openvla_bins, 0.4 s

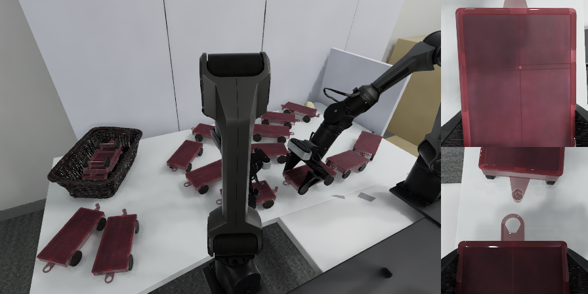R 227 102 737, -46 83 32, -38 -51 77, 74. L 77 148 710, 28 79 54, 28 47 -83, 74. Camera 569, 0 -81 -58

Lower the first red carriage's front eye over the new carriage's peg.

127 127 127 128 128 127 158 131 127 129 128 128 128 157
